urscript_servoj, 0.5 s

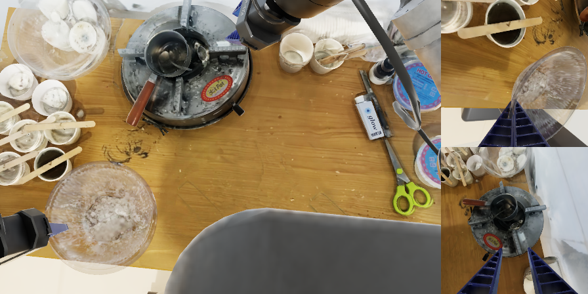R joints -68 -23 34 -72 -68 85 -122, 447 41 177, 3 51 -86, 98 -17 -7, 41. L joints 48 59 8 -133 74 46 61, 141 276 67, 29 -41 -87, 37 -78 49, 2. Camera 137 31 868, 19 2 -98, 9 -100 0
servoj([-1.1782, -0.3938, 0.5998, -1.2631, -1.1849, 1.4860, -2.1246]) # right
rq_move(155) # right
servoj([0.8314, 1.0279, 0.1427, -2.3183, 1.2951, 0.8104, 1.0591]) # left
rq_move(249) # left

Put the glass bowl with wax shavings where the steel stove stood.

rq_move(152) # right
servoj([0.6988, 1.0217, 0.0409, -2.3761, 1.1512, 0.8840, 0.9104]) # left
rq_move(255) # left
